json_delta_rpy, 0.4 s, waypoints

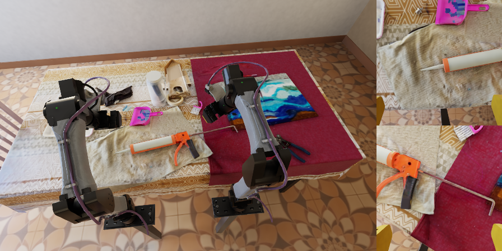R 318 -172 265, 35 26 -90, 52 -85 -4, 87. L 275 264 320, 47 -3 -88, -2 -100 2, 93. Camera -180 -26 912, 56 -3 -82, -9 -100 -3

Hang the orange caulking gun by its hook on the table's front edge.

{"right": {"position": {"x": 21.4, "y": 87.8, "z": -46.4}, "rotation": {"roll": 3.0, "pitch": -1.1, "yaw": 26.0}, "grip": 0.88}}
